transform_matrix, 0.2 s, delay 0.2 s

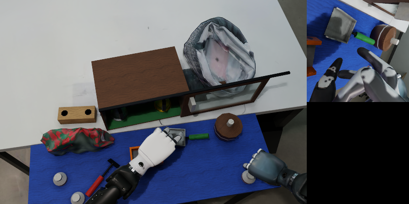R 323 -303 47, -19 27 -94, 67 73 8, 35, tips -75 86 152, -81 140 161, -83 101 130, -110 121 131, -97 103 84. L 441 -62 99, 13 -71 -69, 30 -64 71, 58, tips 66 86 156, 70 160 161, 74 111 130, 101 133 132, 88 112 84. Camera 140 38 957, 46 -5 -89, -11 -99 0
right matrix: -0.713 0.675 -0.190 0.323 0.622 0.734 0.272 -0.303 0.323 0.076 -0.944 0.047; gripper: 0.035; thumb: -0.075 0.086 0.152; index: -0.081 0.140 0.161; middle: -0.083 0.101 0.130; ring: -0.110 0.121 0.131; little: -0.097 0.103 0.084
left matrix: 0.946 0.297 0.132 0.441 0.299 -0.636 -0.711 -0.062 -0.128 0.712 -0.691 0.099; gripper: 0.058; thumb: 0.066 0.086 0.156; index: 0.070 0.160 0.161; middle: 0.074 0.111 0.130; ring: 0.101 0.133 0.132; little: 0.088 0.112 0.084

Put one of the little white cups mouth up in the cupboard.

right matrix: -0.707 0.676 -0.207 0.315 0.620 0.733 0.279 -0.297 0.341 0.069 -0.938 0.030; gripper: 0.011; thumb: -0.074 0.089 0.151; index: -0.080 0.134 0.160
left matrix: 0.945 0.299 0.132 0.441 0.300 -0.636 -0.711 -0.062 -0.129 0.711 -0.691 0.099; gripper: 0.063; thumb: 0.066 0.087 0.156
